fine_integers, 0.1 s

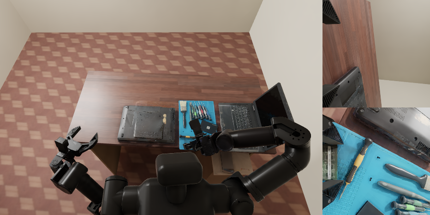R 332 -123 9, 38 14 -91, 36 -93 0, 66. L 378 438 122, 90 -36 -25, -38 -93 -1, 103. Camera -91 44 1098, 52 0 -85, -1 -100 -1
33163,-12297,941,-29517,-5493,-6319,6642,37759,43826,12161,22755,-4547,17642,10300

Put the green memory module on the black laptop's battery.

32951,-12459,2096,-29547,-5491,-6234,2628,37759,43826,12161,22755,-4547,17642,10300
